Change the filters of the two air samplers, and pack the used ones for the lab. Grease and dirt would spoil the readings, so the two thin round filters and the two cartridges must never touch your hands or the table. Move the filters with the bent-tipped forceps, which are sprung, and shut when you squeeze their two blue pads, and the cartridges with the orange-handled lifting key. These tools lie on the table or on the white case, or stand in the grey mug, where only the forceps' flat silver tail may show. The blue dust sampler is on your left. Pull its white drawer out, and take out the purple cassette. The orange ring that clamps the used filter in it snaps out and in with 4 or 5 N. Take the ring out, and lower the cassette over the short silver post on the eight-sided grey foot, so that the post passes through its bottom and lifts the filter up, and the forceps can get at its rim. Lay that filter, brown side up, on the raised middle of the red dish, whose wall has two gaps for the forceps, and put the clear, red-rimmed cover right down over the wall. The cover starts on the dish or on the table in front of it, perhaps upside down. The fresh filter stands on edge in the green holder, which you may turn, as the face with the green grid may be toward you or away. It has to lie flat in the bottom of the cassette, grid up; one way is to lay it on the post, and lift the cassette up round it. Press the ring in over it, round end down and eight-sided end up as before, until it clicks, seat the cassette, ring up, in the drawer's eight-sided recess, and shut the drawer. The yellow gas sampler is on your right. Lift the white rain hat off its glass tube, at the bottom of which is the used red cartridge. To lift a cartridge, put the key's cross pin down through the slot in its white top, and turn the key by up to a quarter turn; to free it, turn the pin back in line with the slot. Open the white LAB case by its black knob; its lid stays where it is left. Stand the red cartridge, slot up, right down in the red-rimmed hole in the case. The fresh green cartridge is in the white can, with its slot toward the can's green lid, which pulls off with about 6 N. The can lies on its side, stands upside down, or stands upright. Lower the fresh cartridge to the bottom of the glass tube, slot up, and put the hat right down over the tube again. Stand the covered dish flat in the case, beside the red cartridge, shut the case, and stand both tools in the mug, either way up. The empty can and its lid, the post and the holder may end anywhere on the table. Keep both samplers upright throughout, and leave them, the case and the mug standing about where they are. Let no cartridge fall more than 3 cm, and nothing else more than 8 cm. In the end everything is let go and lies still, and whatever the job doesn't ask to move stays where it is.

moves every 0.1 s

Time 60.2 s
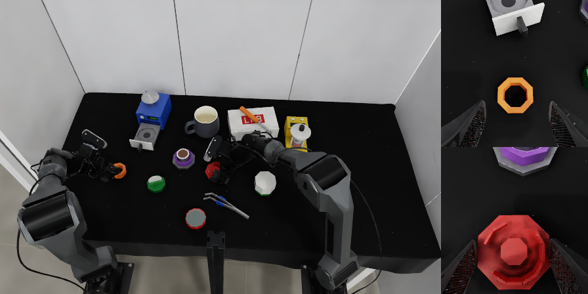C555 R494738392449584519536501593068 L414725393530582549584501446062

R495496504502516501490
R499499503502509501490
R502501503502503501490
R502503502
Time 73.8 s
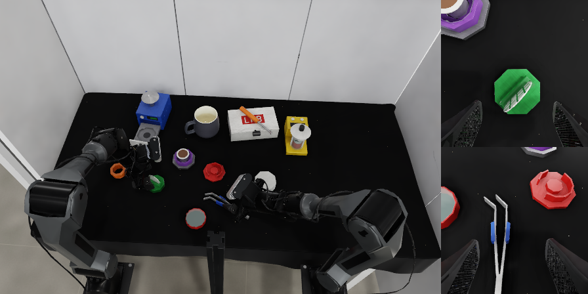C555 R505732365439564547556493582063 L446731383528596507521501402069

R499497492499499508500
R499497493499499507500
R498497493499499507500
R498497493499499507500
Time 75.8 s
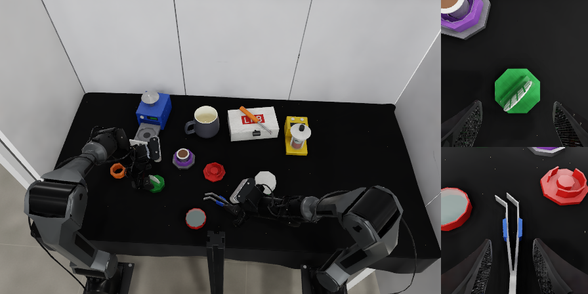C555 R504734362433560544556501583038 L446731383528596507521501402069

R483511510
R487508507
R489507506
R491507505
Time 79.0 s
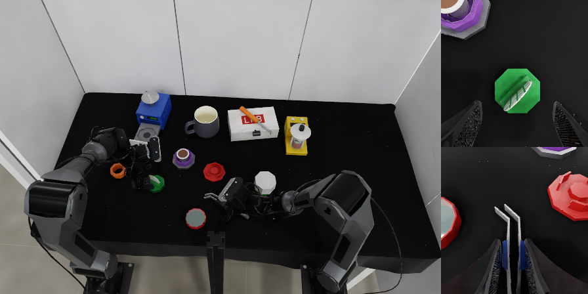C555 R496740367433559545555500583021 L446731383528596507521501402069

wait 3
R501494500
R501488500
R501474500
R501463501
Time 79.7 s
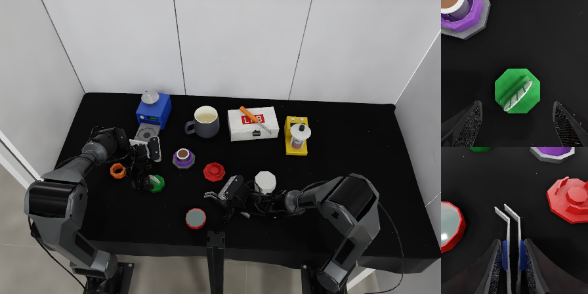C555 R496735367433559544555501583021 L446731383528596507521501402069

R498467507497507501500
R496477511492514501500
R494484513488518501500
R495487513486519503500
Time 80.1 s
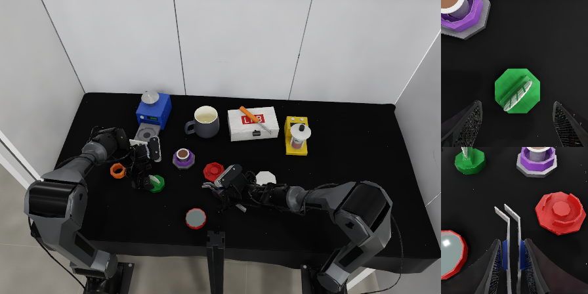C555 R495728370438562548566508575021 L446731383528596507521501402069

R495488512485518504500
R494489511484517504500
R494491510482516505500
R494494509481515505500
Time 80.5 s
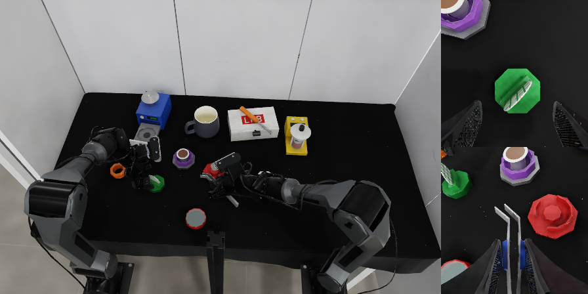C555 R493724375444567549578523557021 L446731383528596507521501402069

R495497508481514505500
R495498507481513505500
R496499508481512506500
R496499509480512506500
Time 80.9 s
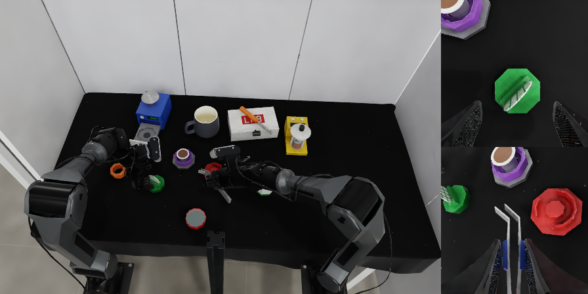C555 R490723378446573543584539538021 L446731383528596507521501402069

R495499508479512507500
R495499508479511508500
R495500507479510508500
R494500507479509509500
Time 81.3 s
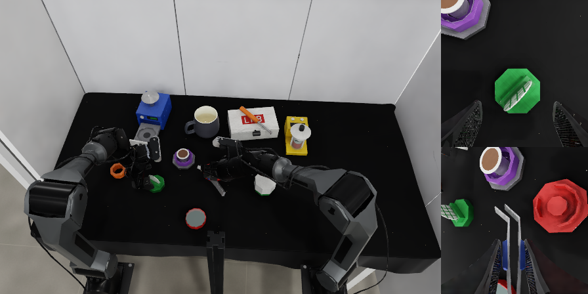C555 R489723381445577533583553516021 L446731383528596507521501402069

R494500506480508509500
R494500506480508510500
R494501506480507510500
R494501506480506511500
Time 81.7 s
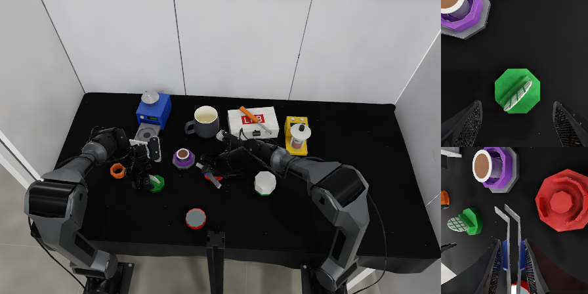C555 R487724384440576523577563494021 L446731383528596507521501402069

R493501505480505511500
R493500505480505512500
R493500505480505513500
R493500505480505514500
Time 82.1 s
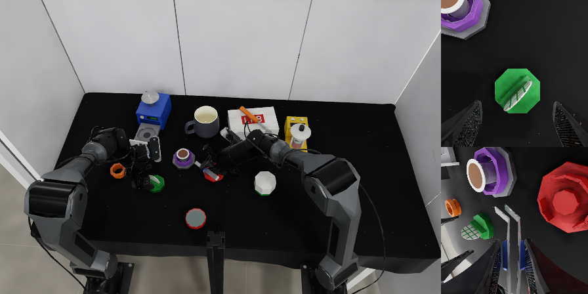C555 R485725388432572512567569473021 L446731383528596507521501402069

R492499504481504514500
R492499504481504515500
R492498505482504515500
R493497505483504515500
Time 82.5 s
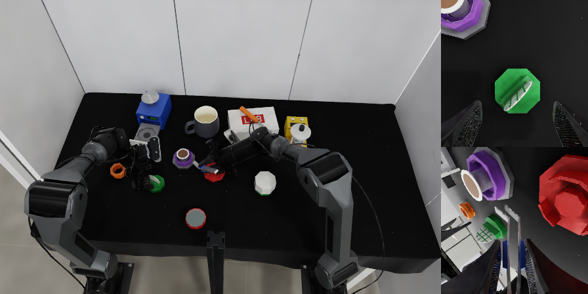C555 R484727390422563504554570453021 L446731383528596507521501402069

R494496503488502512500
R494494502494500508500
R492493503498498505500
R492493504499498503500
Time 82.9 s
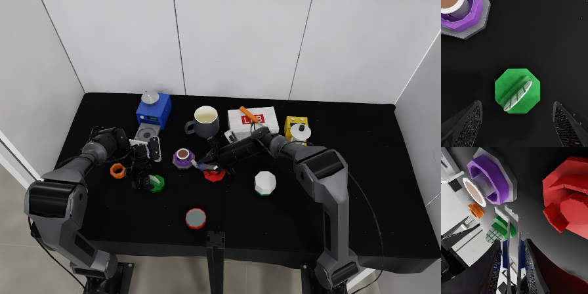C555 R482728392419558502548570447021 L446731383528596507521501402069

R492494502499498502500
R495495499
R497496497
R497496496499498502500
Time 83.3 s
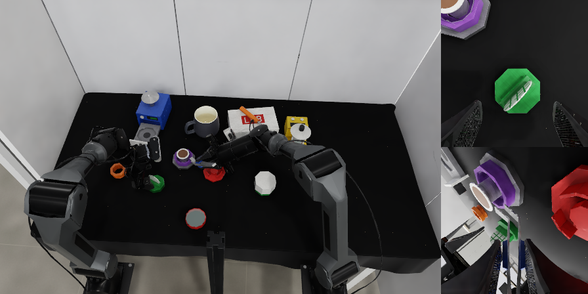C555 R481727394418558502548570447021 L446731383528596507521501402069

R498496495499498502500
R498496495499498502500
R498496496
R498497497
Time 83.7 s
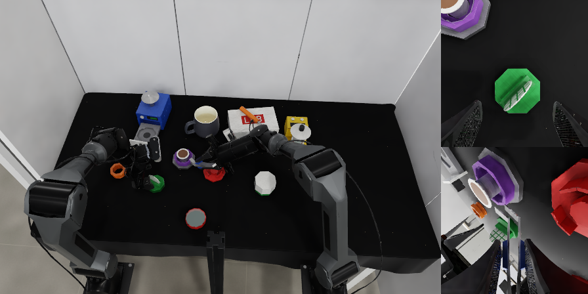C555 R481727393418557500548569446021 L446731383528596507521501402069

R499497499
R499498500
hold
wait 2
R496500503502500500500
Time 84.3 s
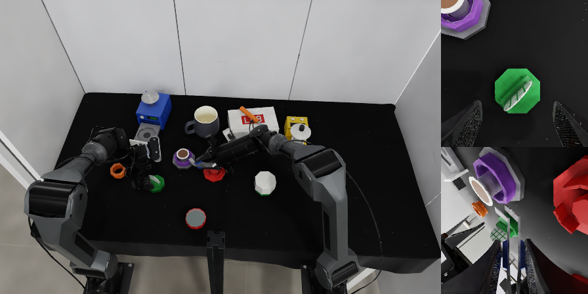C555 R481726393417556500548570446021 L446731383528596507521501402069

R492500505503501501500
R491501507
R493503508
R495503509
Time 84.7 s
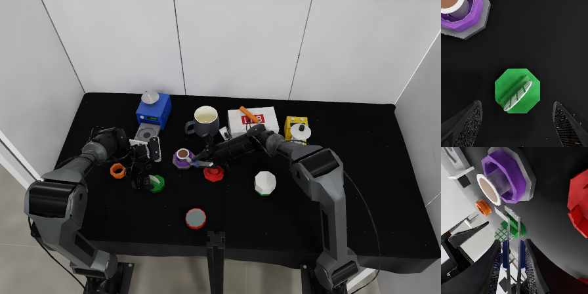C555 R478726393416555500547572448021 L446731383528596507521501402069

R496503510
R497503508
R499505505
R501505503
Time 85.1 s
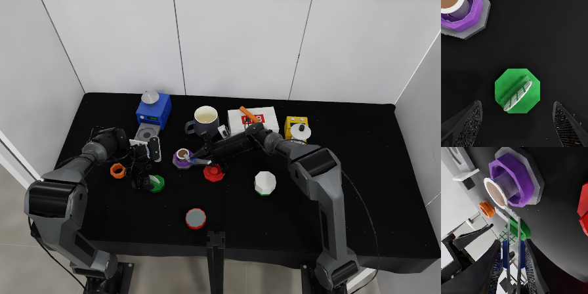C555 R477725395416554501546572449021 L446731383528596507521501402069

R501505503
R501505503
R501505503
R501504502499501498492
R501503502499500499492
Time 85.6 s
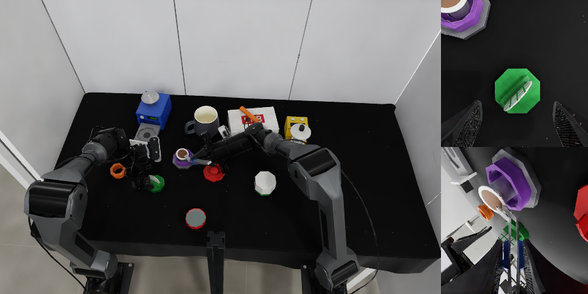C555 R477726396417556502547571448017 L446731383528596507521501402069

R501501501500500499495
hold
hold
hold
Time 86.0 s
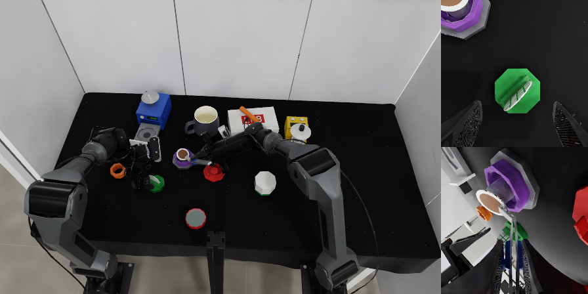C555 R477727396417556501547571448016 L446731383528596507521501402069

hold
hold
R500493500
R500487500
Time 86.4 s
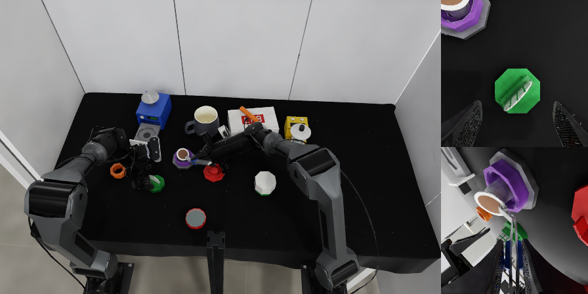C555 R477727396417556501547571448016 L446731383528596507521501402069

R500480500
R500475499
R502478494499507498500
R505482489498514495500
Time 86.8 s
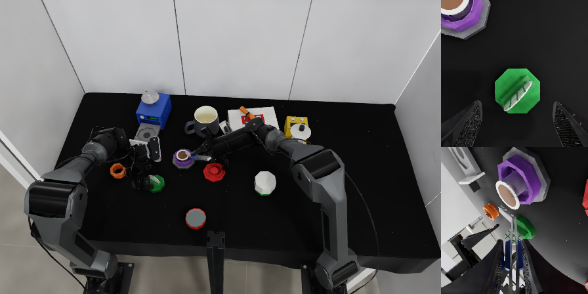C555 R478720396419558505546570445016 L446731383528596507521501402069

R507488488498520494500
R509491489498523494500
R510494490499525495500
R511494490499525496500
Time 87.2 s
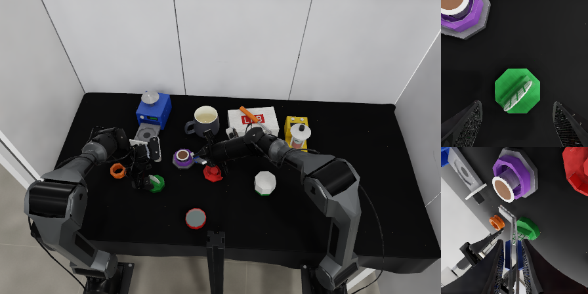C555 R480717391426564523536565433016 L446731383528596507521501402069

R511496490500526497500
R512498489501526499500
R513501489502526501500
R514503489502526502500
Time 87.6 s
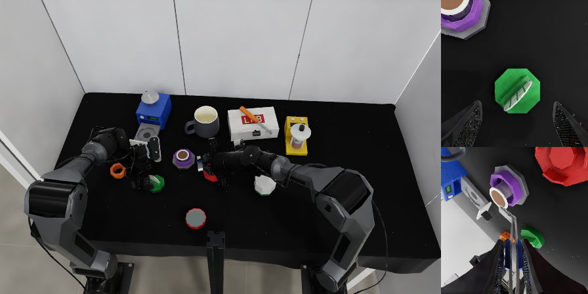C555 R483717387436565541520565427016 L446731383528596507521501402069

R515507488502526504500
R515509488503526505500
R511506492503518504500
R509506494504514505500
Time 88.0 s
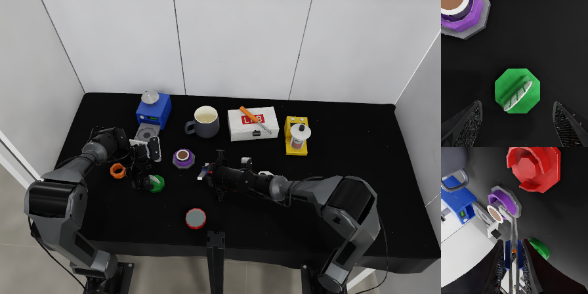C555 R487720383448563558498567426016 L446731383528596507521501402069

R508505494505511504500
R509506493505511504500
R508506495504509503500
R507505496504508502500
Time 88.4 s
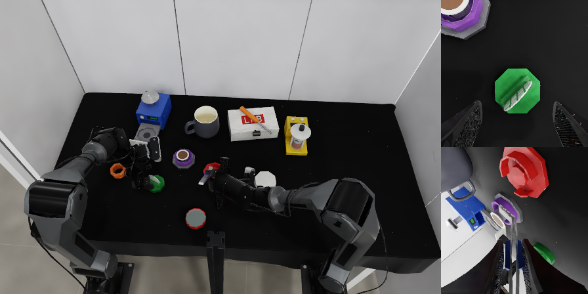C555 R489722380453557567485570430016 L446731383528596507521501402069

R505507498503505501500
R504510500502503500500
R503513501
R502511500
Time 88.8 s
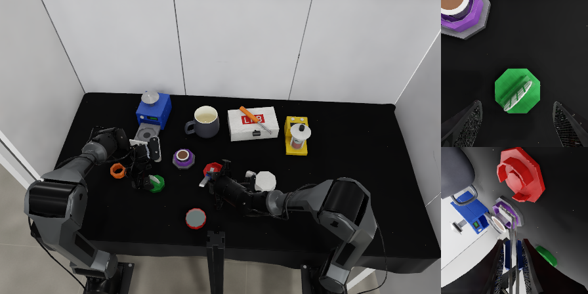C555 R490724380454556569481570431016 L446731383528596507521501402069

R502508500
R502505500
R502504500
R503504500
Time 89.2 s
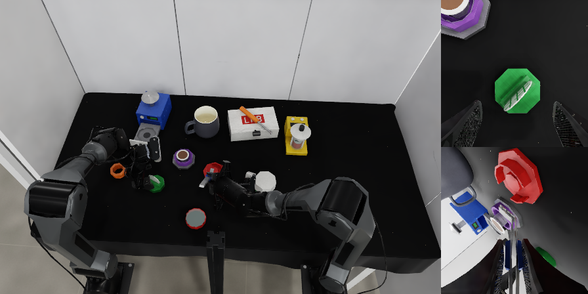C555 R490725380454556570481570431016 L446731383528596507521501402069

R503504500
R502503500
R501502500
hold
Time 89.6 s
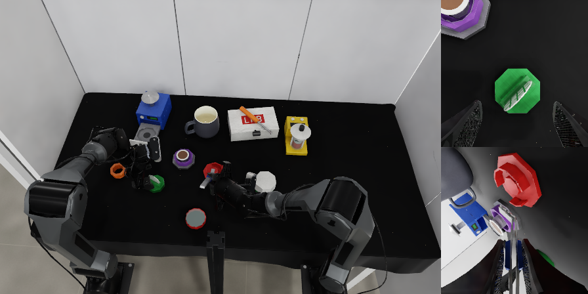C555 R491725380455556570482571432016 L446731383528596507521501402069

hold
hold
R500494499 L500485500
R499488499 L500470499
R499485499 L500462498
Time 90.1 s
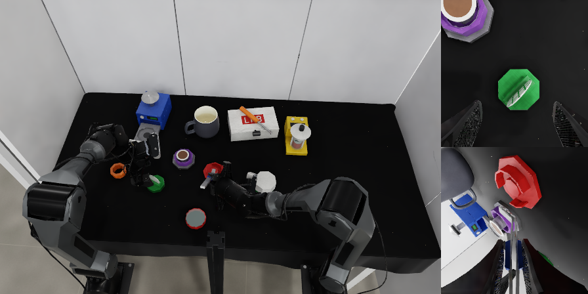C555 R491725380456556570483571432016 L446725383528596508521502402069

R498485499500499501505 L500474497
R497489499500499502505 L500488497
R496492499 L500498498
R496493499
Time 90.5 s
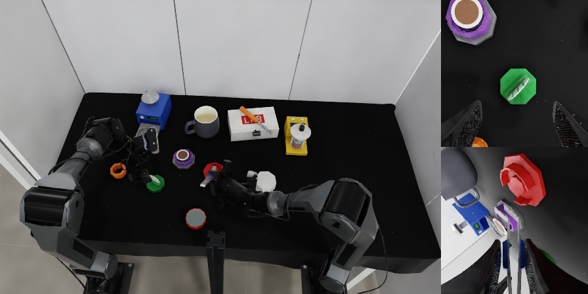C555 R491723380456556570483572432021 L446720383528596508521502402069

R496493500
R497493500
R483497502499498501500
R469501505499497500500
